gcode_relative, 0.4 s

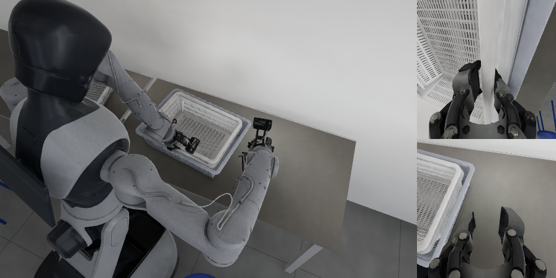R 496 -400 248, 74 34 -59, 41 -91 0, 39. L 343 -78 122, 36 -4 -93, -93 -9 -36, 12. Camera -165 -615 1215, 46 34 -82, 59 -81 0

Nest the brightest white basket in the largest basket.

T1 G91 G1 X0.0 Y0.0 Z0.0 A0.0 B0.0 C0.0 S38.1
T2 G91 G1 X-5.3 Y1.2 Z17.7 A0.3 B0.2 C0.1 S37.0
